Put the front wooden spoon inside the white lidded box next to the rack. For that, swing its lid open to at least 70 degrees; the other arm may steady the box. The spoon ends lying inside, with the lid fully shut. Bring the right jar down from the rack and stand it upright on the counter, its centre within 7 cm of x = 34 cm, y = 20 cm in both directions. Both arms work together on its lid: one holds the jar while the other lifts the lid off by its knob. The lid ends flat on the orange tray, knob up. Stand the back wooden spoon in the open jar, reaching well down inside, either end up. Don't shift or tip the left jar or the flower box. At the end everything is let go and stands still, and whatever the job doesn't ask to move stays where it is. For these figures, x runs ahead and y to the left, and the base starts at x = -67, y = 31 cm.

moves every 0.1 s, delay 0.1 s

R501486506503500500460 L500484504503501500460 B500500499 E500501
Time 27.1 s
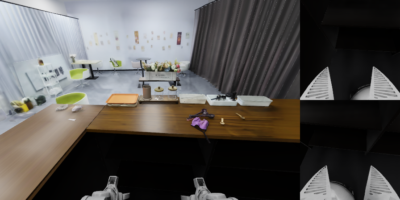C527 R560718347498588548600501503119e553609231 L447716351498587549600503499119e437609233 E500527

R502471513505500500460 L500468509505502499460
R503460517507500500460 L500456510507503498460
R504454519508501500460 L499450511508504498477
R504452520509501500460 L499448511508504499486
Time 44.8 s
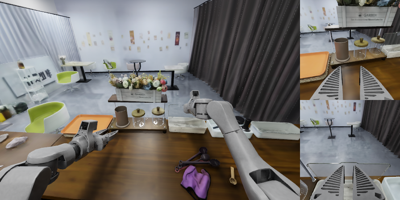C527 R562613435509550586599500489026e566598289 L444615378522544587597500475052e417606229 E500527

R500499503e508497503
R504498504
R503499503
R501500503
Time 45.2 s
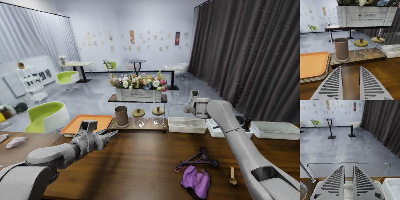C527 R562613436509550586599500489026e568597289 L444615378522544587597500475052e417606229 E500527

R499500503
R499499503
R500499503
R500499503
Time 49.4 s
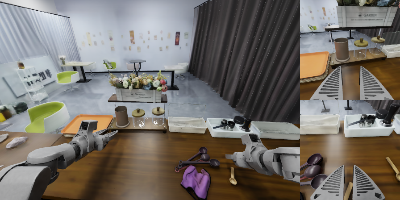C527 R604644352506578563600500490026e613591225 L447615377522544587597500475052e420606229 E500527

R490507454493493500500e521465469
R488505464494494500500e516469478
R487504472495495500500e512477486
R491503484497496500500e507486493
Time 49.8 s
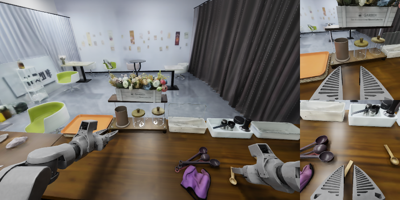C527 R600645337502582557600499498026e620580215 L447615377522544587597500475052e420606229 E500527

R494502493e503494497
R498500499
hold
hold
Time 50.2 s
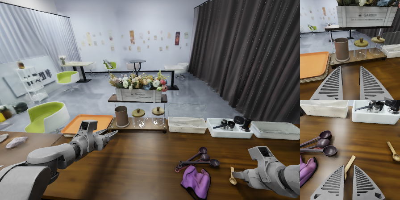C527 R599645336500583556600499500026e621577213 L447615377522544587597500475052e420606229 E500527

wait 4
R500503502500501501516
R500505503500501501516
R500506503500500500509
R502505504
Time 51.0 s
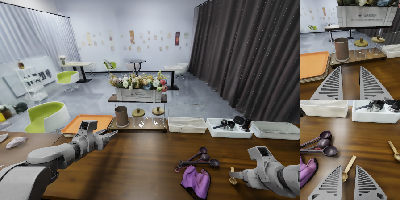C527 R598647336500583556600500500040e621578214 L447615377522544587597500475052e420606229 E500527

R502505504
R502504504
R502504504
R502504504
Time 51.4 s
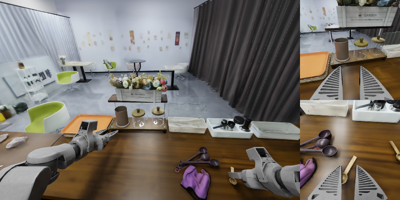C527 R598648337500583556600500500040e621578214 L447615377522544587597500475052e420606229 E500527

R502503504
R502502504
R502502503
R502502502
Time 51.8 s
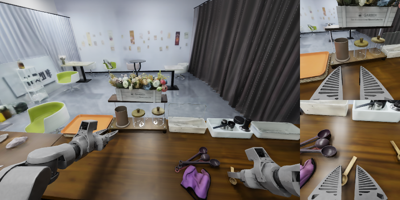C527 R598649338500583556600500500040e622578215 L447615377522544587597500475052e420606229 E500527

R502502502
R502503503
R502503503
R502502503
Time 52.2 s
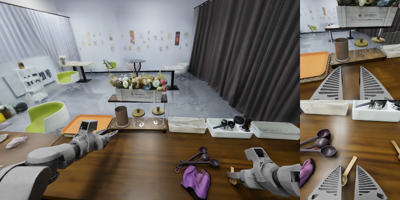C527 R598650338500583556600500500040e622578215 L447615377522544587597500475052e420606229 E500527

R502502503
R502502503
R502502503
R502503502
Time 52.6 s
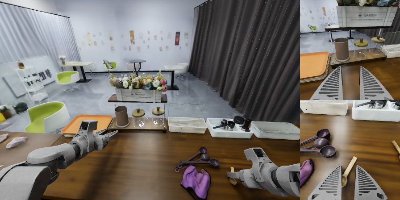C527 R598651339500583556600500500040e622578216 L447615377522544587597500475052e420606229 E500527

R502503502
R501502502
R501502501
R502502501
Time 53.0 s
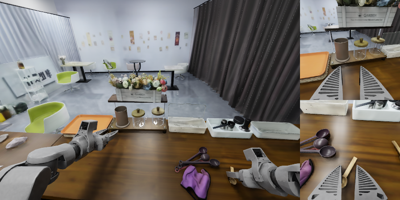C527 R595651340500583556600500500040e618579216 L444615378522544587597500475052e417606229 E500527

R502502501
R502502500
R502502500
R502502500
R502502500
R502502500
R502502500500500500495
R502502500500500500495
R502501500500501500490
R501501499499500500490
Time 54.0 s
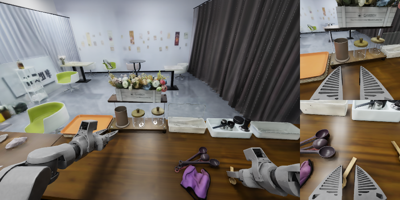C527 R596651340500583556600500500032e618579217 L444614378522544587597500475052e417606229 E500527

R500501499499500500490
R498500499500500501490
R498500499500500501490
R498500499500500500490
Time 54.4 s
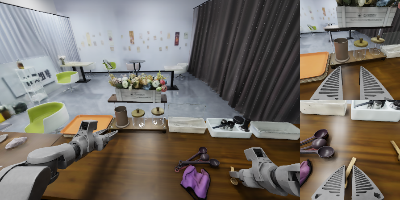C527 R596651340500583556600501499015e618579217 L444614378522544587597500475052e417606229 E500527

R499500499500500500492
R499501499500500500494
R499501500500500500495
R500500500500500500495
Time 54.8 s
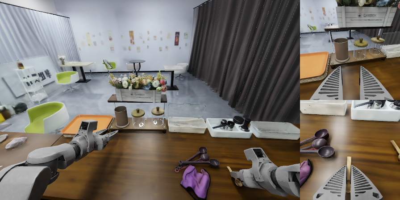C527 R596651340500583556600500499010e618579216 L444614378522544587597500475052e417606229 E500527

R500500500500500500505
R501485505500498499500
R502470509500497499500
R505461523501492496500
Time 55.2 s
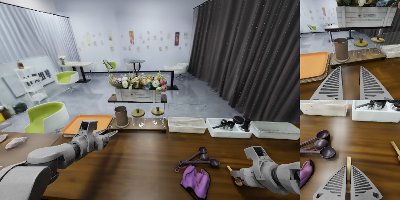C527 R596648341499583556600501501010e620577219 L444614378522544587597500475052e417606229 E500527

R506460535502488493500
R508459541502487492500
R508458542502487492500
R508462537502488493500
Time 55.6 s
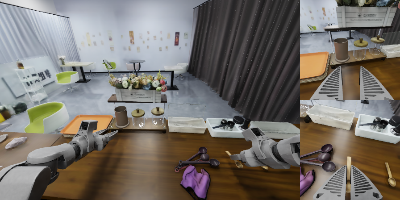C527 R597632354496582557598492519010e627569233 L444614378522544587597500475052e417606229 E500527

R509465533502490494500
R506479519502495497500
R505490509
R503498503e501495501
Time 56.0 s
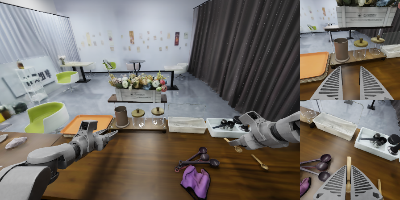C527 R599623362495581558596487527010e630562242 L444614378522544587597500475052e417606229 E500527

R502498503e501494501
hold
R501499501
R501499502
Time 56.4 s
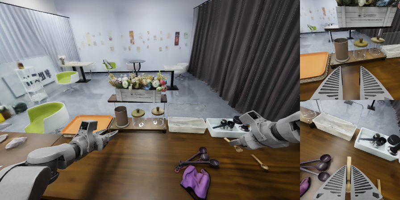C527 R599623362495581558595487527010e630561242 L444614378522544587597500475052e417606229 E500527

R501499502
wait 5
R501500501e500500502
R503501506501501500500e499502502
R506501513502501501500e498506503
R509500522504501502500e497510504
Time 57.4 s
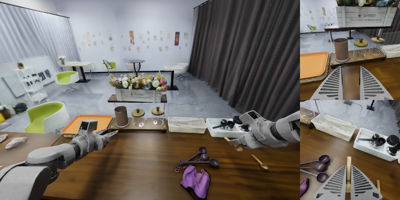C527 R601624365496581559596486526010e629562242 L444614378522544587597500475052e417606229 E500527

R510498529506502504500e496514504
R510498534508502504500e495517506
R510498538508501504500e493519509
R506499542508499504500e491521513
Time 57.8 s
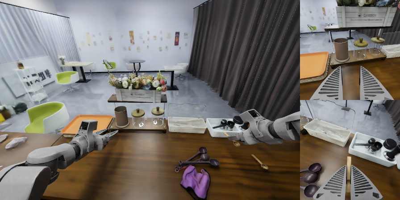C527 R605625374494576564597488523010e628567244 L444614378522544587597500475052e417606229 E500527

R502496547510498503500e490522517
R495495549510496503500e488522521
R487496550509493502500e486521526
R480495552509490500500e485519531
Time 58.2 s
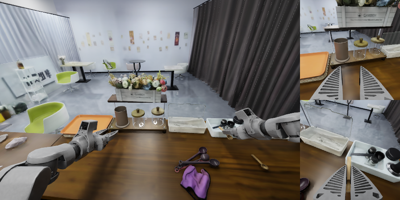C527 R604629393488568572595488528010e623576252 L444615378522544587597500475052e417606229 E500527

R471493552509488499500e484516534
R462492550508485497500e482513537
R454491548507483494500e481509541
R448490544506481492500e481505543
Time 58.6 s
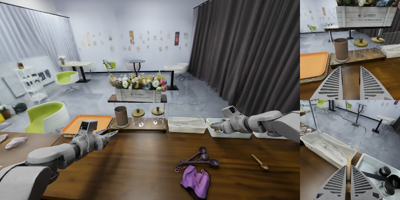C527 R593631408478564574588481543010e617581263 L444615378522544587597500475052e417606229 E500527

R445489539505479490500e481500543
R446489534504478488500e481495543
R449489529503478486500e482491542
R455489524503479484500e483487540
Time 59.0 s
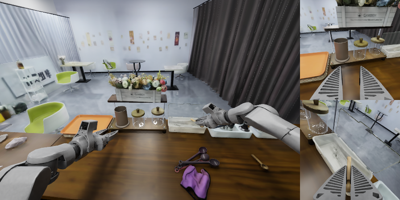C527 R570633421467567566563464568010e609581280 L444615378522544587597500475052e417606229 E500527

R463490520502480483500e484485537
R472491516501482482500e485483534
R480490514500484482500e486482530
R488490511500486482500e488482526
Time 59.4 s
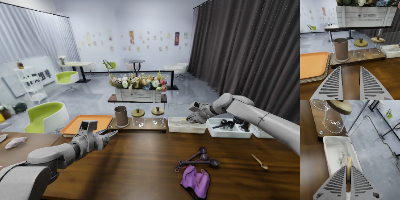C527 R559634426469576558532451581010e603576293 L444615378522544587597500475052e417606229 E500527

R494489510500488484500e491483521
R498490508500491487500e493486516
R500491507501494490500e495489512
R500495504500496494500e497494507
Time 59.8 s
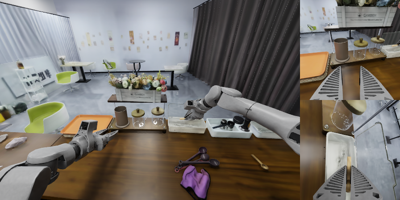C527 R559632428477581554511447584010e600571299 L444615378522544587597500475052e417606229 E500527

R499497502e498497504
R499498500
hold
hold
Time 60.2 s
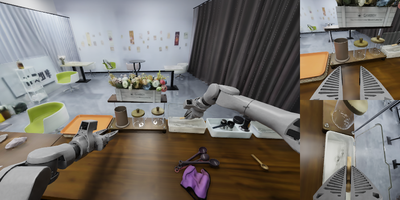C527 R558631428478582553509447584010e599570301 L444615378522544587597500475052e417606229 E500527

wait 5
R500507502
R500512504
R499510504
R499511502
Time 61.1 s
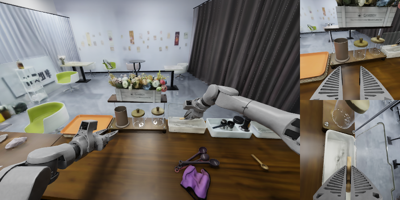C527 R559633429478582553509447585010e598570301 L444615378522544587597500475052e417606229 E500527

R499513502
R500513502
R499512502
R499511503
